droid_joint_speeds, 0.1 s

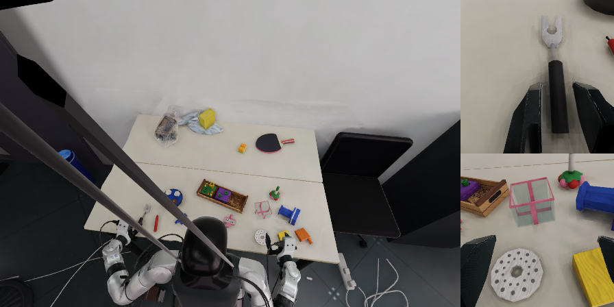R joints 38 -22 -38 -35 45 21 34, 182 -262 86, 93 21 -31, 16 -97 -17, 83. L joints 20 46 31 18 -34 2 -47, 195 378 18, 85 -18 -49, -20 -98 1, 26. Camera -119 -57 1012, 62 3 -79, 8 -100 3

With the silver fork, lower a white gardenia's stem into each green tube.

[0.00, 0.00, 0.00, 0.00, 0.00, 0.00, 0.00, 0.00, -0.03, -0.03, -0.03, 0.00, 0.02, -0.01, 0.03, 0.70]
